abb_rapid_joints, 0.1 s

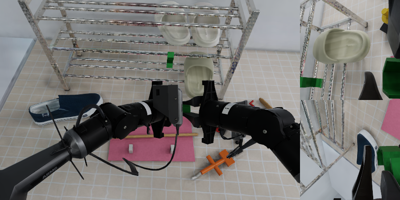R joints 27 82 -73 24 40 88, 339 -58 276, 52 58 -63, -73 -8 -68, 22. L joints -41 93 -75 -12 20 69, 371 -24 237, 59 -57 -56, -73 -9 -68, 40. Camera 10 11 764, 58 5 -81, 8 -100 0
T_ROB_R: MoveAbsJ [26.8,82.0,-73.3,23.7,39.5,87.7], vmax, fine, tool0;
T_ROB_R: g_MoveTo 21.6;
T_ROB_L: MoveAbsJ [-40.9,92.9,-74.7,-11.7,20.0,68.8], vmax, fine, tool0;
T_ROB_L: g_MoveTo 40.1;

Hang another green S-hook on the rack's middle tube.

T_ROB_R: g_MoveTo 0.0;
T_ROB_L: MoveAbsJ [-40.9,92.9,-74.8,-11.8,20.0,69.0], vmax, fine, tool0;
T_ROB_L: g_MoveTo 35.5;
